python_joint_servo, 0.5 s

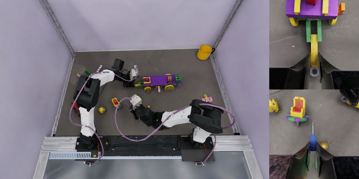R joints 72 95 38 31 29 15, 196 66 73, 68 61 -41, 65 -76 -3, 11. L joints -21 118 78 -22 44 53, 395 55 35, 7 -77 -63, -100 -9 0, 14. Camera -162 12 954, 49 4 -87, 0 -100 -4
right.servo_j([1.262, 1.661, 0.658, 0.541, 0.498, 0.254])
right.gripper.move(0.011)
left.servo_j([-0.362, 2.055, 1.364, -0.380, 0.771, 0.918])
left.gripper.move(0.014)

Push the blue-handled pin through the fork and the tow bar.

right.servo_j([1.157, 1.705, 0.623, 0.710, 0.738, 0.425])
right.gripper.move(0.000)
left.gripper.move(0.000)
